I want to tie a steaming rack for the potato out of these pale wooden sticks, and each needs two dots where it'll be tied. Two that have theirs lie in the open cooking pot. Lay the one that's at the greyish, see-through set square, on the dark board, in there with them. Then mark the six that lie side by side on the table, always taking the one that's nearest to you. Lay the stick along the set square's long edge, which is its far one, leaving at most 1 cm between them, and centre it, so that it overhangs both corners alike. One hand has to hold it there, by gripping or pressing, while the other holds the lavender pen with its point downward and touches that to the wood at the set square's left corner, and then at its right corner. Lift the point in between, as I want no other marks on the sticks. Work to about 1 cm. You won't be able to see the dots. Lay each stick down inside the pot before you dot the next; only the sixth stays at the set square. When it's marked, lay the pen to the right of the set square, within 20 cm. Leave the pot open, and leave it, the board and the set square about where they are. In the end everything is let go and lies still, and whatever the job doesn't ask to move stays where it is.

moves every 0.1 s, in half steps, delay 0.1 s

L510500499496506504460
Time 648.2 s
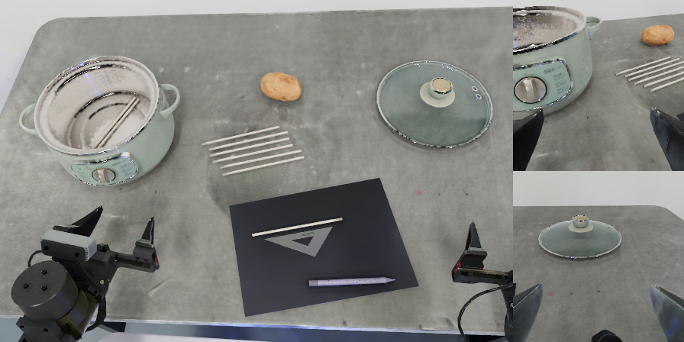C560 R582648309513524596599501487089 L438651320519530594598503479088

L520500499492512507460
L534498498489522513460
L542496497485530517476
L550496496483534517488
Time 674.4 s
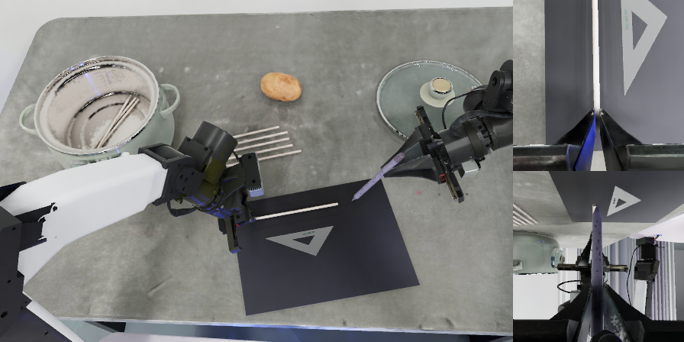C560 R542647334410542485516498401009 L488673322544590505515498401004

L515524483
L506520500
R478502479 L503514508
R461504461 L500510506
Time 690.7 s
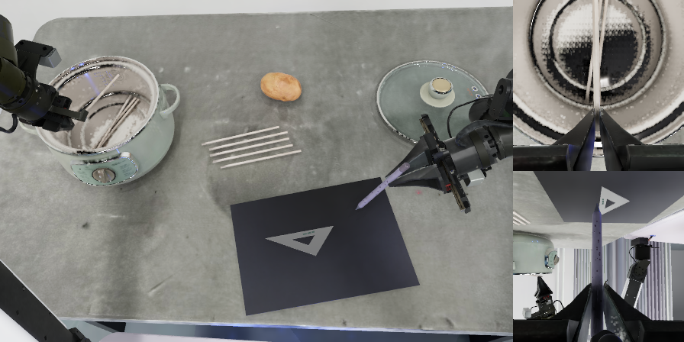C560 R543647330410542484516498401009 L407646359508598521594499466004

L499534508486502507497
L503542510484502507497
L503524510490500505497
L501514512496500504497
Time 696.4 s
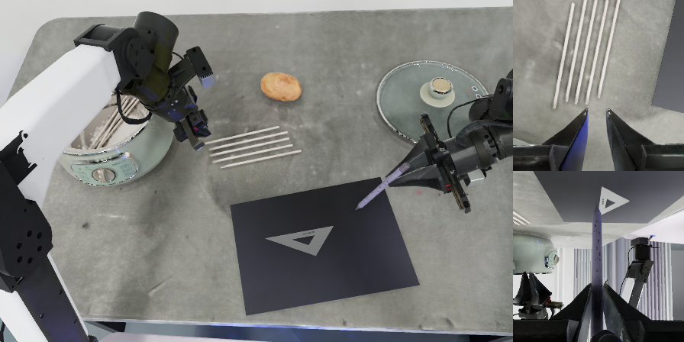C560 R543647330410542484516498401009 L471652357536593512537498407015

L525540506504516496500
L519552507504520496500
L520560503502522496500
L518546503504518496500
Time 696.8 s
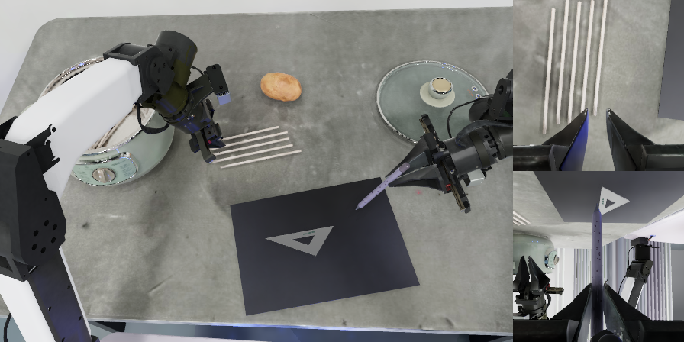C560 R543647330410542484516498401009 L475662357538592508527498404015

L512534503504512496500
L506530504504508496500
L504526502502506496500
L502522504502506496500
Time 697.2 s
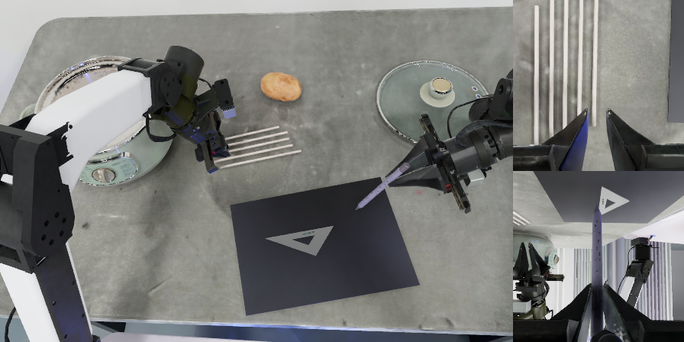C560 R543647330410542484516498401009 L476668357539592508522499402015

L502518502
L502518502
L502518502
L502518502
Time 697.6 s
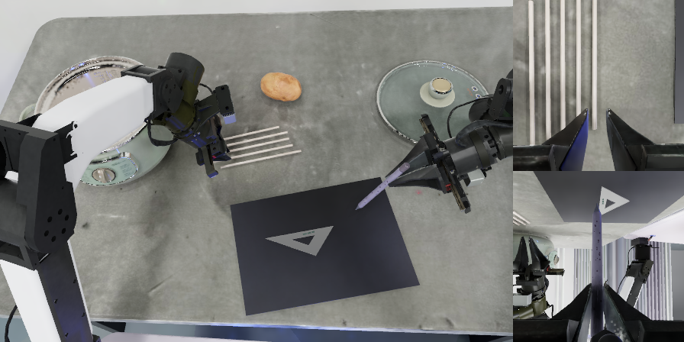C560 R543647330410542484516498401009 L476671357540591508521499402015

L502514502500504498500
L502508502
L502504502
hold
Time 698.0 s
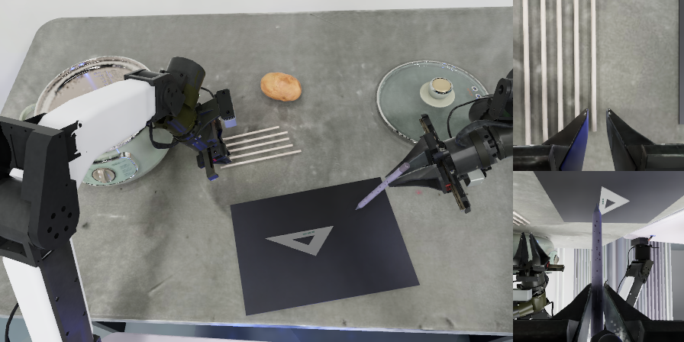C560 R543647330410542484516498401009 L476673357539592507520499402015

hold
L496512500
L490520501
L488526499
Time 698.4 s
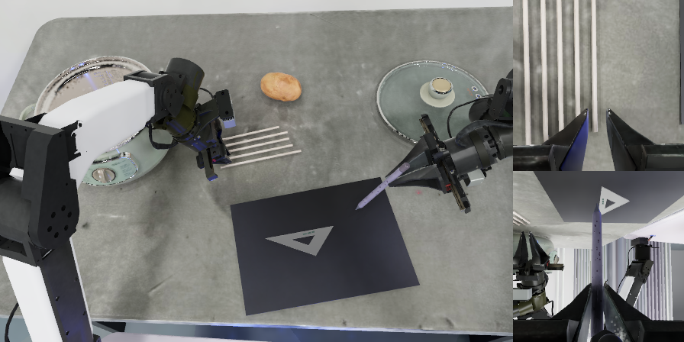C560 R543647330410542484516498401009 L475674357540591507519499402015

L492520499
L496516500
L500516500
L500518498
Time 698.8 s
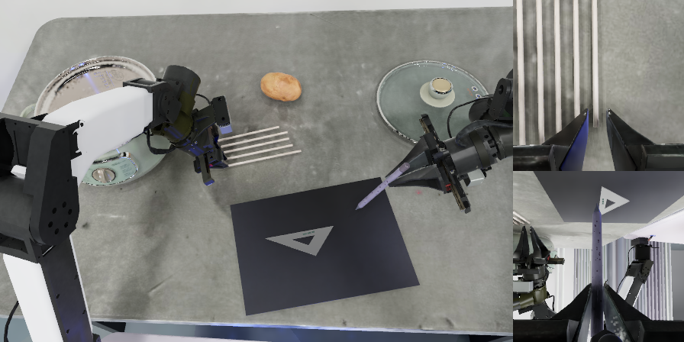C560 R543647330410542484516498401009 L473678357540591507519499402015

L500512498
L500510500
L500512500
L500510500
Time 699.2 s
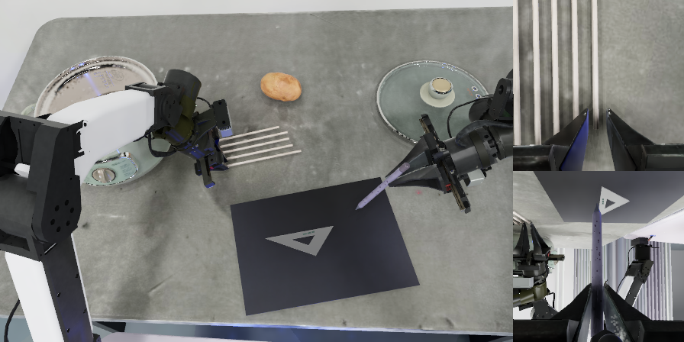C560 R543647330410542484516498401009 L473680357540591507519499402015

L500504500
hold
hold
L500504498
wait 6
L500502498500498500485
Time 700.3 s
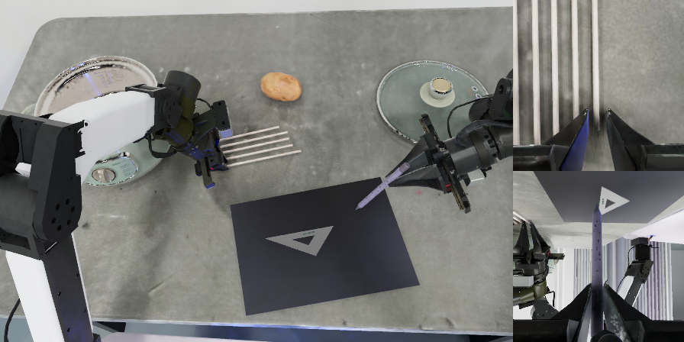C560 R543647330410542484516498401009 L474680357541591507519499402015

L500502498500498500485
L498504494
L498502494
L500502494
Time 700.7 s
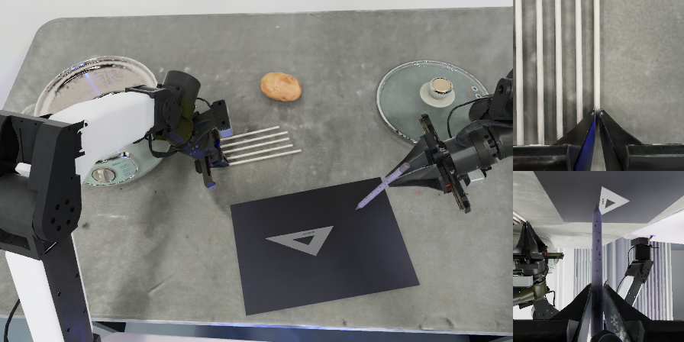C560 R543647330410542484516498401009 L474680358542591509519501402004

L500492494
L498482494
L505464484
L513444479
L526450466506502498497
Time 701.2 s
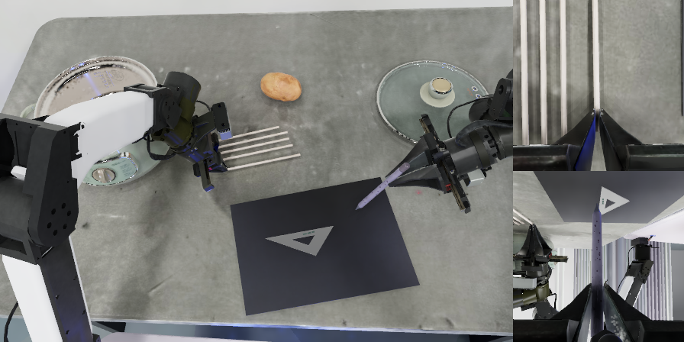C560 R543647330410542484516498401009 L475675352540591505519497402004

L529468452506502496497
L530478444506502496497
L532478450508500495497
L535480451510500493497
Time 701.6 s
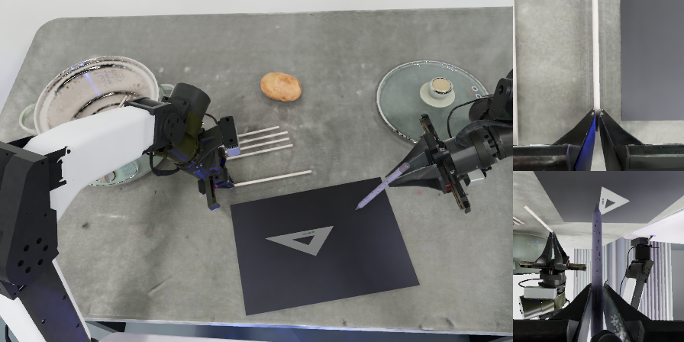C560 R543647330410542484516498401009 L479673339540591503517496401004

L534484449510500493497
L537484451510500493497
L539486453510500493497
L537488457508500493497
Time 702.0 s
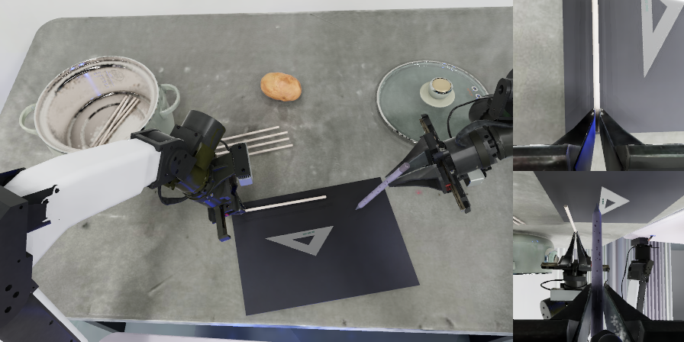C560 R543647330410542484516498401009 L485673326541591503514497401004

L536500469508498493497
L535510479508496493497
R482502497 L524512496508496493497
R462502495 L517508511510496493497
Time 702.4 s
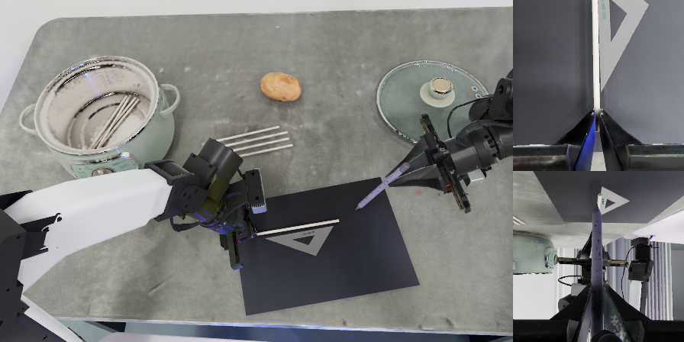C560 R543648329411542484517498401009 L489677317542591503514496401004

R439504494 L511504517510498493497
R429506495 L511498515508500495497
R425508495 L511494515508500495497
R452504501 L511494515506500496497
